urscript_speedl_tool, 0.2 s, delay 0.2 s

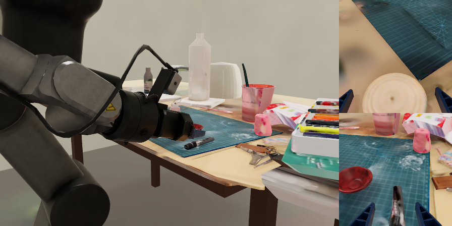R 52 181 629, 66 30 69, 72 0 -69, 44. L -271 212 1007, 93 36 -1, -1 0 -100, 88. Camera 222, 0 22 98, 100 0 0

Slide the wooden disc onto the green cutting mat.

speedl(in_tool([0.035, 0.001, -0.080, 0.02, -0.03, 0.00]), a=5) # right
rq_move(0) # right
speedl(in_tool([0.007, -0.006, -0.004, 0.01, 0.01, -0.01]), a=5) # left
rq_move(133) # left
